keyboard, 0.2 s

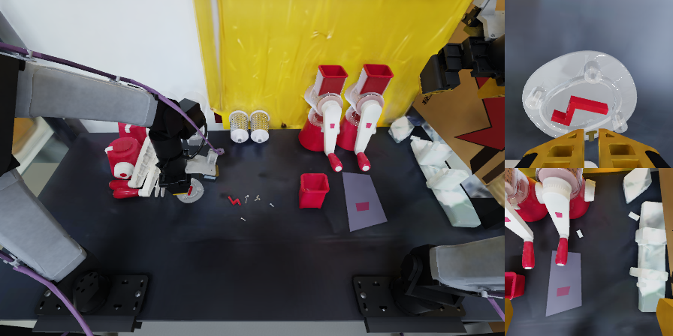R 363 228 362, 2 90 43, 100 0 -4, 93. L -178 499 332, -2 100 -4, 17 -4 -98, 5. Camera 526, 1 78 63, 100 -1 0

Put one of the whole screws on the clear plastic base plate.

L> x4
